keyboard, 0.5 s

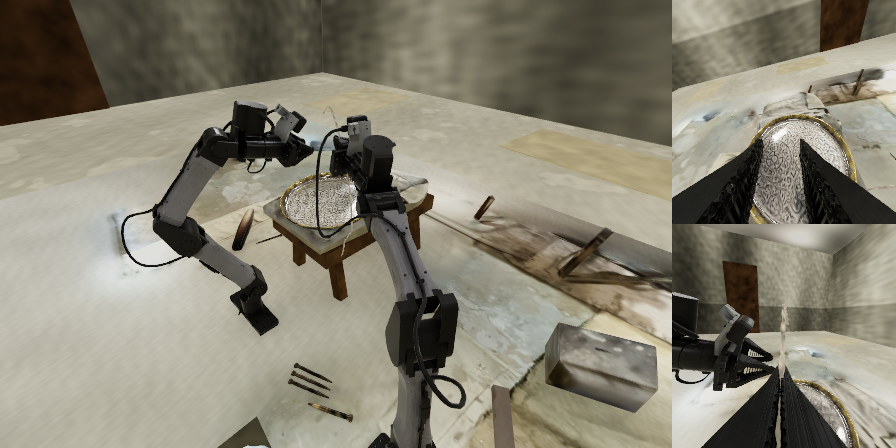R 1 286 775, -43 -22 88, 90 0 44, 2. L -83 339 869, 72 26 64, 60 23 -77, 41. Camera 847, 0 56 83, 100 0 0

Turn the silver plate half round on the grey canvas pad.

R> x2 L> a23 f44 w15 k12 q15 l6 x1
